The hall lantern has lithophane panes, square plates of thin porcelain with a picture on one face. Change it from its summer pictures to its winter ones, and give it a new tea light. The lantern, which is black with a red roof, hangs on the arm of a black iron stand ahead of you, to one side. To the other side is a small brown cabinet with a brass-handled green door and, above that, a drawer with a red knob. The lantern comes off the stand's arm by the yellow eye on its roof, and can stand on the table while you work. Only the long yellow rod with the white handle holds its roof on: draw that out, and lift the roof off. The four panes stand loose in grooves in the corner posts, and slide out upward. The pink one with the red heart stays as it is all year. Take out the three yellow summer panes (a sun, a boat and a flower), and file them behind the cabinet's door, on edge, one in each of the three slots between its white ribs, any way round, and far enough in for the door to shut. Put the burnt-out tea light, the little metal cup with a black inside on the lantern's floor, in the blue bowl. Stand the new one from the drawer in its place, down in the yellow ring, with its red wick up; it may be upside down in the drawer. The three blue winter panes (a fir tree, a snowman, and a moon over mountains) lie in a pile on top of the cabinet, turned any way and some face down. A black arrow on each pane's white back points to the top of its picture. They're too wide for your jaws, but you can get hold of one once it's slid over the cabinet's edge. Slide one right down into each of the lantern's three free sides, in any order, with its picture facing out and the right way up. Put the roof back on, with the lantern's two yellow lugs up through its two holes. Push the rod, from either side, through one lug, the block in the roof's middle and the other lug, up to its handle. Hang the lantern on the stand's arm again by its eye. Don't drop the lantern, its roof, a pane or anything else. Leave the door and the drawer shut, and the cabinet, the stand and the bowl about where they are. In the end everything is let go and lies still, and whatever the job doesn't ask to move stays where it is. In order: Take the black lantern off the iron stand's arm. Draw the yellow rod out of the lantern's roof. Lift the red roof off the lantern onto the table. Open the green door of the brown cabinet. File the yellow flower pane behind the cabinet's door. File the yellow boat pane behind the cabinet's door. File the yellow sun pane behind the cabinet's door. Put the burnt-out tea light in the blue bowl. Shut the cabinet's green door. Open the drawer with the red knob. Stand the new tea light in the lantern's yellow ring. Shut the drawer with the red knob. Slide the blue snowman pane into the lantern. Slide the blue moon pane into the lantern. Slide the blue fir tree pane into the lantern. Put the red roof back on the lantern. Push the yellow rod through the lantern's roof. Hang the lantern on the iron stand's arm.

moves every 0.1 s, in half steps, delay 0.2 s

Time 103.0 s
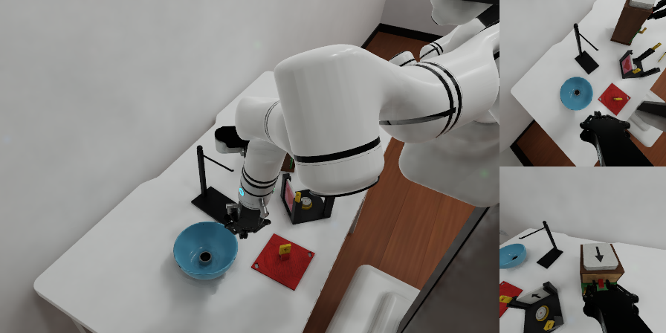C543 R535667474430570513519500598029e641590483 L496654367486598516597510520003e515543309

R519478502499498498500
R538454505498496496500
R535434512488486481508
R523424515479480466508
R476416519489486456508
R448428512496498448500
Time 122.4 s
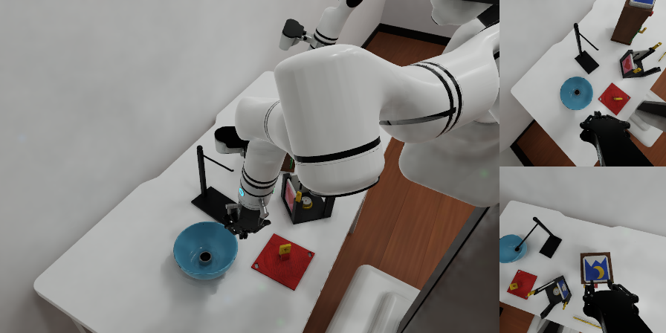C543 R530647475476597505520500598040e578521474 L496654367486598515597510520003e515543309

hold
R462508504
R427518505499498503500
R411522511
R421524517
R437526513500502500500
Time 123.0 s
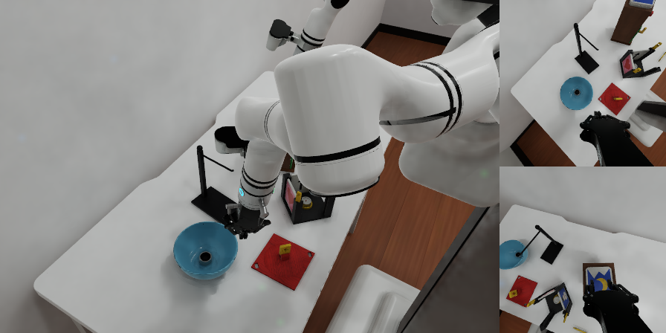C543 R515649476473596505518500598040e575530475 L496654367486598515597510520003e515543309

R460534509
R485530505
R496520502500502500500
R510510502
R510502502
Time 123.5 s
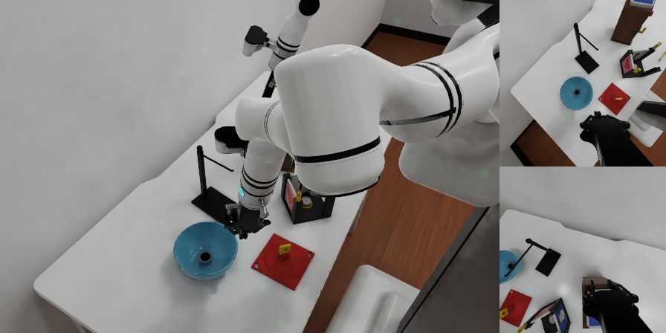C543 R507654478473596505519500598040e572540474 L496654367486598515597510520003e515543309

R514498502
R516496501
R521498498
R522498500
R523498497
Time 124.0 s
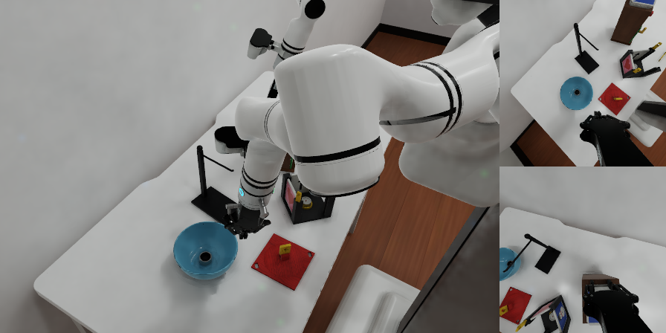C543 R512654477473596505519500598040e573538475 L496654367486598515597510520003e515543309

R522498496
R513498498
hold
R499498503
hold
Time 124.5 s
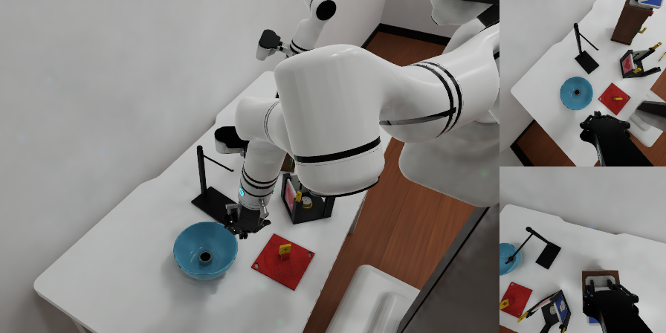C543 R515654477473596505519500598040e574534475 L496654367486598515597510520003e515543309

hold
R499472507499502503500
R496446511498504505500
R528452502478522522494
R564472490457536535494
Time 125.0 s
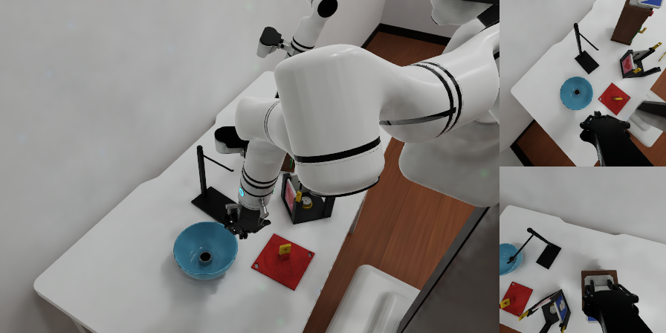C543 R515650478472596505520500598040e578532479 L496654367486598515597510520003e515543309

R596490490449540537490
R583490488449544541493
R579496483450544543492
R578502486451544545495
R565512488453544544494
